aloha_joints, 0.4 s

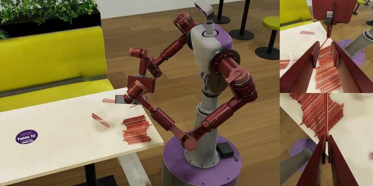R joints 149 -87 -119 -100 43 113 -1, 453 -33 85, 20 37 -91, 79 -61 -8, 3. L joints 21 82 -59 -80 -88 99 51, 514 93 196, -25 -75 -61, -95 32 0, 22. Base. Camera 823 1530 1255, -19 -80 -56, -97 23 0
[0.363, 1.435, -1.025, -1.399, -1.530, 1.729, 0.899, 0.24, 2.608, -1.515, -2.079, -1.744, 0.742, 1.978, -0.013, 0.04, 0.000, 0.000, 0.000]

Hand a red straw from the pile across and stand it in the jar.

[0.395, 1.458, -1.004, -1.413, -1.499, 1.699, 0.895, 0.22, 2.545, -1.404, -1.979, -1.775, 0.922, 1.853, -0.384, 0.01, 0.000, 0.000, 0.000]
